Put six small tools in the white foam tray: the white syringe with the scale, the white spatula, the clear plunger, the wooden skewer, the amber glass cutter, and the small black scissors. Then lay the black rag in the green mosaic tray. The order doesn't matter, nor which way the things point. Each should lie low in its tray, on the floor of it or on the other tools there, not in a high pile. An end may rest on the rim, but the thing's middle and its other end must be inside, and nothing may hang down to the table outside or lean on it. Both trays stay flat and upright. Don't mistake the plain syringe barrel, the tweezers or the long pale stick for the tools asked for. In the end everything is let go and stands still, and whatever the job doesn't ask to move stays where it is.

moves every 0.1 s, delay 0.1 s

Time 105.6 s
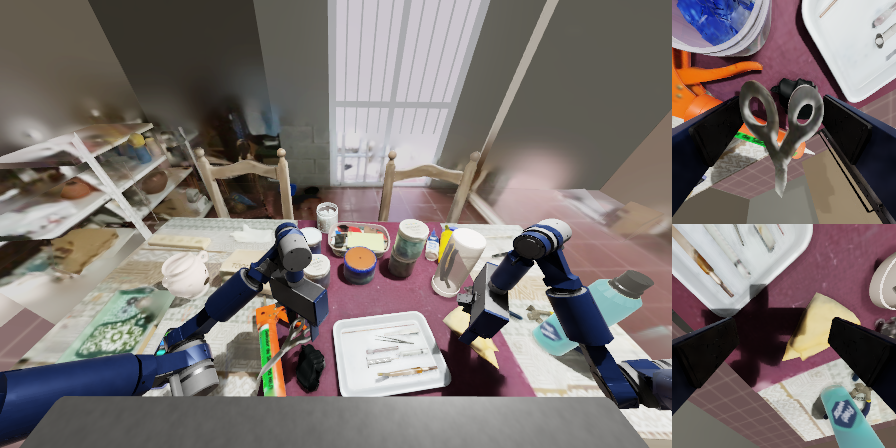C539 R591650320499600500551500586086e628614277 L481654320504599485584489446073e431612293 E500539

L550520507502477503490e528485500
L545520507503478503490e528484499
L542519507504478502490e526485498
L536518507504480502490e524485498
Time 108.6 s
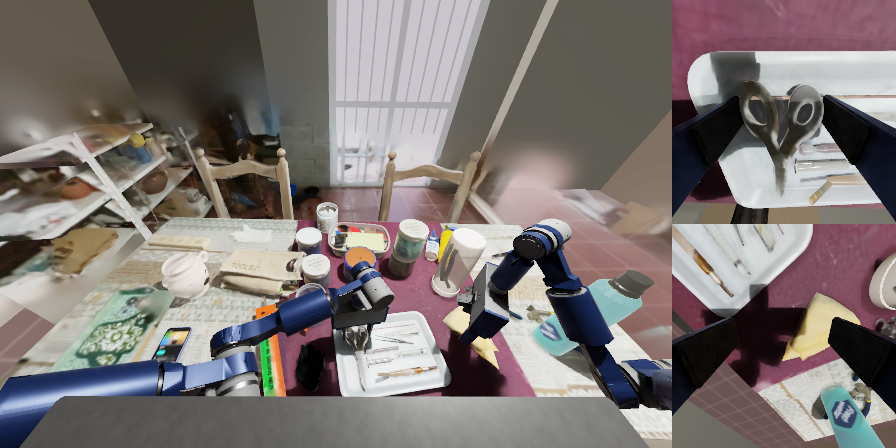C539 R591650320499600500551500586086e628614277 L517678328503600501599497512073e457600285 E500539

hold
hold
hold
L500500500500500500514
L500500500500500500511
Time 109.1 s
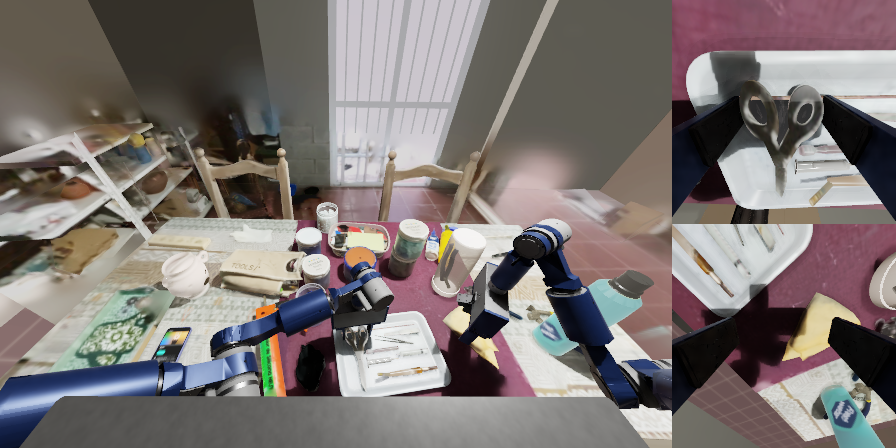C539 R591650320499600500551500586086e628614277 L517678328503600501599497512076e457600285 E500539

L500500500500500501505
hold
hold
hold
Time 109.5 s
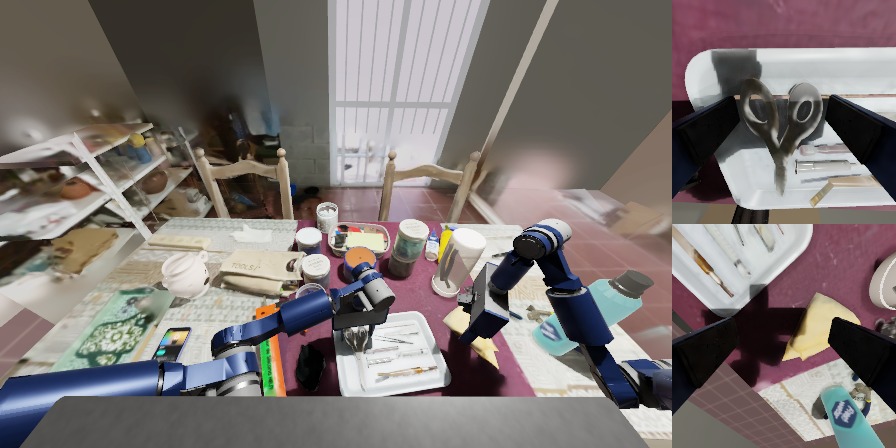C539 R591650320499600500551500586086e628614277 L517678327502600501599498512084e457600285 E500539

hold
L500494500
L500489500
L500489501
L500494501
